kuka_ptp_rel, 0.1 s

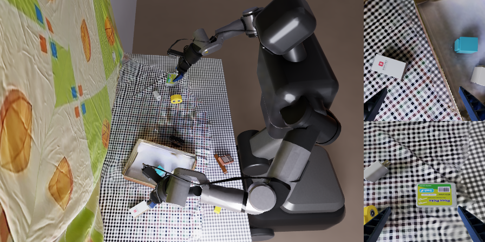R joints -5 -63 15 -101 141 -51 129, 407 -420 89, 52 -7 -85, -19 -98 -3, 101. L joints -41 54 -32 -75 -106 -60 -63, 498 279 120, 36 -29 -89, -65 -76 -2, 101. Camera 413 694 1259, -2 -56 -83, -100 3 0

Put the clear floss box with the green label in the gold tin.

R: PTP_REL {A1 -0.04, A2 -1.12, A3 0.58, A4 0.28, A5 -0.06, A6 0.82, A7 1.17}
L: GRIP(101.0)
